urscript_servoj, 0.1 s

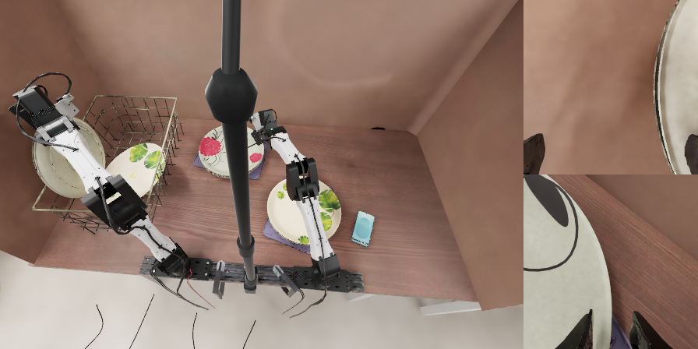R joints 23 152 135 -28 -2 -18, 622 23 78, 64 30 -71, 58 -79 20, 20. L joints 48 104 113 -30 -15 85, 319 692 401, 38 85 -36, -15 -33 -93, 88. Camera -180 -30 964, 54 2 -84, 8 -100 2
servoj([0.4101, 2.6456, 2.3623, -0.4937, -0.0263, -0.3219]) # right
rq_move(201) # right
servoj([0.8327, 1.8140, 1.9704, -0.5300, -0.2564, 1.4754]) # left
rq_move(24) # left

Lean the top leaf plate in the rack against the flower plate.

rq_move(203) # right
servoj([0.8358, 1.8435, 1.9675, -0.5430, -0.2116, 1.4868]) # left
rq_move(21) # left
